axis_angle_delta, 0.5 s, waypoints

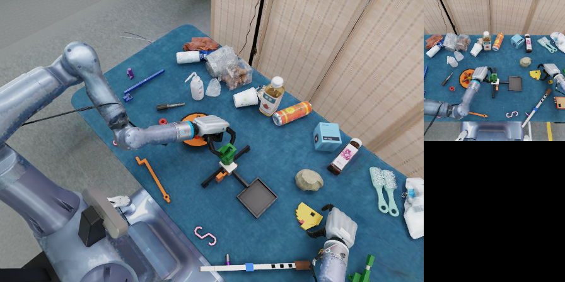R 516 -357 35, -6 45 -89, 99 13 0, 88, tips -12 80 136, -21 152 144, -24 79 88, -41 80 79, -57 82 66. L 450 1 128, -1 -71 -71, 100 -1 0, 36, tips 1 95 124, 19 125 150, 19 78 80, 37 82 73, 54 83 64. Camera 181 -221 850, 32 34 -89, 73 -68 0

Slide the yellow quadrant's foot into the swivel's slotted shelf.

right position: 0.1 0.3 0.1; rotation: 0.54 -0.50 0.68 0.4; gripper: 9.6; thumb: 0.0 0.0 0.0; index: 0.0 -0.1 0.0; ring: 0.0 0.0 0.0
left position: 0.0 0.0 0.0; gripper: 0.0; thumb: 0.0 0.0 0.0; index: 0.0 0.0 0.0
